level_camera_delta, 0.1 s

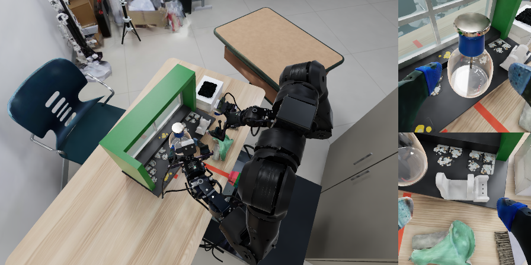R 52 766 490, -72 64 29, 37 0 93, 91. L -56 713 366, -32 28 91, 94 0 33, 75. Camera 902, 0 87 50, 100 0 0

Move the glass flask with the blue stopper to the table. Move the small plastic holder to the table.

R485514505500500500500 L492505521500500500498
